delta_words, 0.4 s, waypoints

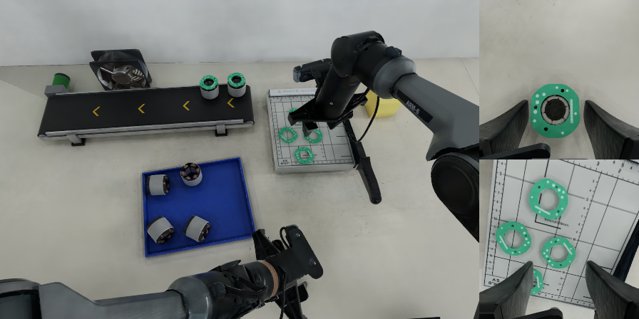R 176 545 364, -2 100 4, 95 0 30, 53. L 103 599 70, 51 83 21, 40 -1 -92, 57. Camera 589, 0 89 46, 100 0 0

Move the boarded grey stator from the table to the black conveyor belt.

R open 1 L right 3 up 1 away 2 tipaway 1 tipright 1 open 1
